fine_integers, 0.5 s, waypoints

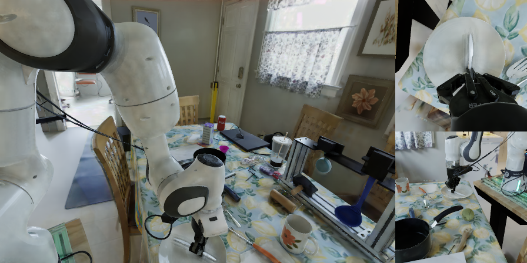R 396 -127 26, -1 0 -100, 92 40 -1, 9. Camera 87 -411 626, 62 68 -40, 76 -65 7
39631,-12664,2624,-17217,-26176,44,931

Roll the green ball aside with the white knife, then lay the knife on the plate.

39578,-12956,2508,-17120,-26269,6,2
